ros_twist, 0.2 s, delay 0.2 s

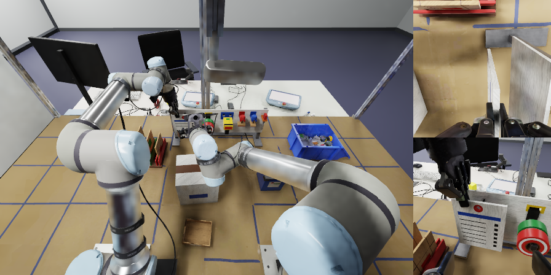R 548 61 331, 84 22 -50, 26 -97 0, 87. L 715 162 270, 0 -18 -98, 100 -1 0, 8. Camera -70 -12 926, 68 1 -73, 0 -100 0

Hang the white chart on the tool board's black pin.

right_twist: {linear: {x: 0.000, y: 0.000, z: 0.000}, angular: {x: 0.00, y: 0.00, z: 0.00}}
right_gripper: {position: 0.087}
left_twist: {linear: {x: -0.002, y: -0.001, z: -0.001}, angular: {x: 0.00, y: 0.00, z: 0.00}}
left_gripper: {position: 0.000}
